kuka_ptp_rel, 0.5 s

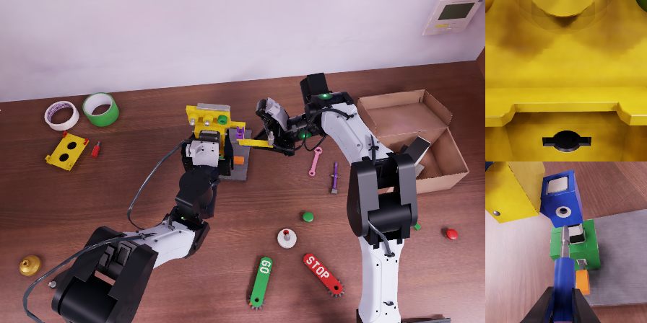R joints 5 129 105 -52 -58 -56, 460 -61 136, 5 86 -51, 94 -21 -26, 13. L joints -32 106 45 62 -20 1, 454 41 206, 98 -20 1, -20 -98 -1, 64. Camera -1 1 919, 47 -3 -88, -9 -100 -2

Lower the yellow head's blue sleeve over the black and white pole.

R: PTP_REL {A1 0.08, A2 0.07, A3 -0.01, A4 0.18, A5 0.01, A6 0.09}
R: GRIP(0.0)
L: GRIP(23.6)
